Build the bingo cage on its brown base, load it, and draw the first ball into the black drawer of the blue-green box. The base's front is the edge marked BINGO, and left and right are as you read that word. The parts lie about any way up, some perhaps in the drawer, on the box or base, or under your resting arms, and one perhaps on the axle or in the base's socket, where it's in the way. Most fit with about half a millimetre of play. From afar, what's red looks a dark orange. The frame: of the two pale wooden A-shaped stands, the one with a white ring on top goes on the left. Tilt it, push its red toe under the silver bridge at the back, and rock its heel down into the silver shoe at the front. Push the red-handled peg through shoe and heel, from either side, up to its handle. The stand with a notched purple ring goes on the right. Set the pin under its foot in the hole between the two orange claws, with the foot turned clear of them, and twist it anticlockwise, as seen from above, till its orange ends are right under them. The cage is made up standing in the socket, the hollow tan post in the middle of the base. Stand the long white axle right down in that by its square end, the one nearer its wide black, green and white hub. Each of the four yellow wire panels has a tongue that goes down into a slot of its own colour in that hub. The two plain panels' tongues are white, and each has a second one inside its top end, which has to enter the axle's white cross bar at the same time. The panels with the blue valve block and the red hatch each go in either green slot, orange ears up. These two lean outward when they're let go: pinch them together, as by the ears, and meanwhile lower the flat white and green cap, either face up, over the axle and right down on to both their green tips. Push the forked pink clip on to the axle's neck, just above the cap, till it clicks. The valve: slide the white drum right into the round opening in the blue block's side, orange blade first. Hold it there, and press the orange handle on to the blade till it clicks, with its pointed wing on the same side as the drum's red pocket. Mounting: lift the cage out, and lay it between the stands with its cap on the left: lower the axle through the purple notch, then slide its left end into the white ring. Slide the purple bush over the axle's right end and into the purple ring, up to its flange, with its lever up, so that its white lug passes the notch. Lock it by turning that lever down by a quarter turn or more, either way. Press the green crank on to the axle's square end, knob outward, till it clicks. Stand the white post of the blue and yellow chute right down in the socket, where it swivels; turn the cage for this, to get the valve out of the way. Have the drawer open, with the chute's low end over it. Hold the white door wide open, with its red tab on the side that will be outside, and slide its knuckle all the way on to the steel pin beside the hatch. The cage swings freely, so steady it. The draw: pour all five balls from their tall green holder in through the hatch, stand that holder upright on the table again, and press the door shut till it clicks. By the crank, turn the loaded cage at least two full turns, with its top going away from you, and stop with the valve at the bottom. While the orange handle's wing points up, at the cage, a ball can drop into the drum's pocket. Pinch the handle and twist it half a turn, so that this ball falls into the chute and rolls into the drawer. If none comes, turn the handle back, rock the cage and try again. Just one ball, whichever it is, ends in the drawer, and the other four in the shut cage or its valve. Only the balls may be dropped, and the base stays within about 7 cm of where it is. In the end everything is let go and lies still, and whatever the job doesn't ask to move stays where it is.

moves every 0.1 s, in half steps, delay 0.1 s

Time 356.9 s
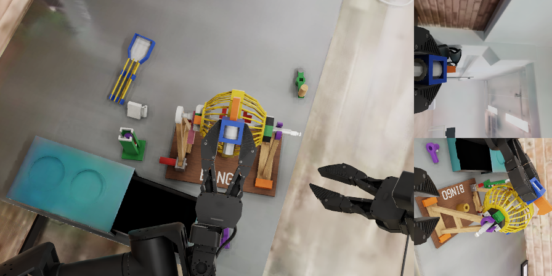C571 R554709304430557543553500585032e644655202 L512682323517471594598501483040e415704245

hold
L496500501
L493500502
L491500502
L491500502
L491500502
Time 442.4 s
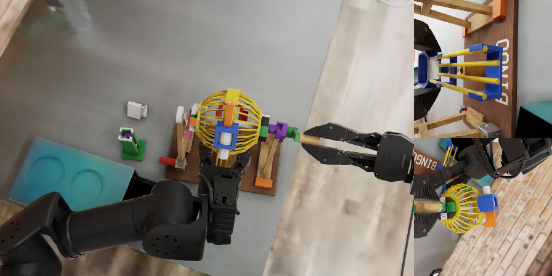C571 R546693320410530532514450586017e632688216 L512728331514558580401500517054e424695264

hold
L499506498
L499508498
L501508498
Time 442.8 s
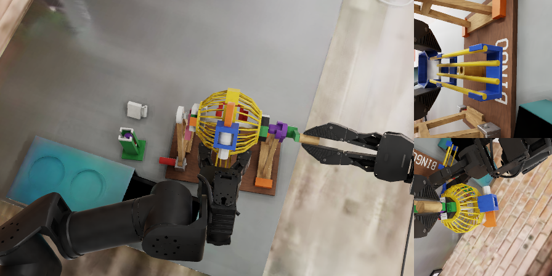C571 R546693320410530532514450586017e632688216 L511729331513558581401500516054e424695264

L501510498
L501512498
L501510498
L500510500
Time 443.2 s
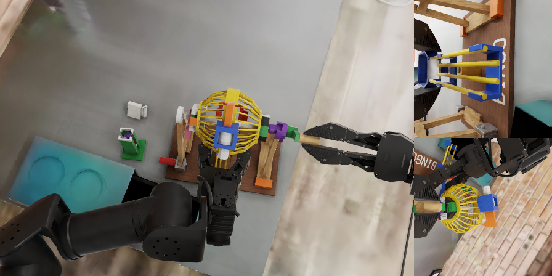C571 R546693320410530532514450586017e632688216 L511730330513558581401500516054e424695263

L500510500
L501508498
L501506498
L501504498
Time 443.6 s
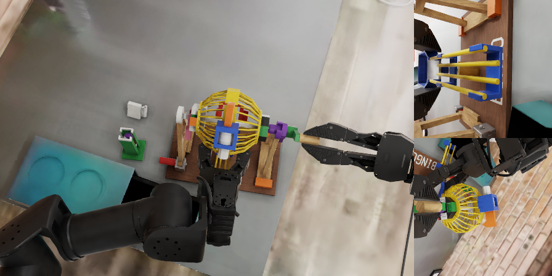C571 R546693320410530532514450586017e632688216 L511731330513558581401500516054e424695263

L502504499
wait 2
L500502500
L501502502
L501504502
L499506502
L499506502
L502506501
L502504501
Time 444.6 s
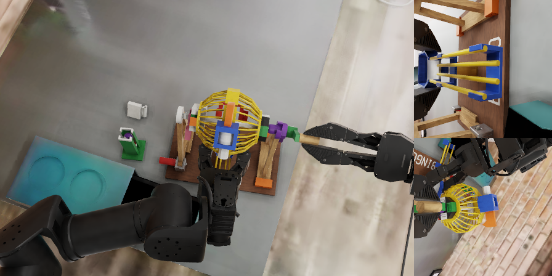C571 R546693320410530532514450586017e632688216 L512732330513558580401500516054e424696263

hold
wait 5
L500504500
L500506500
L500506500
